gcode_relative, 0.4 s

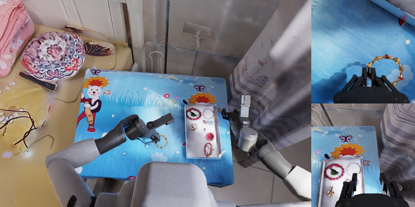R 469 -298 379, 75 0 -67, 0 -100 0, 46. L 368 33 245, 21 -35 -92, -85 -52 0, 8. Camera 6 32 1410, 42 2 -91, 6 -100 1

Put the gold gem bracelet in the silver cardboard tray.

T1 G91 G1 X0.0 Y0.0 Z0.0 A0.0 B0.0 C0.0 S46.4
T2 G91 G1 X-1.2 Y-58.2 Z0.1 A0.1 B-0.3 C-6.5 S0.0
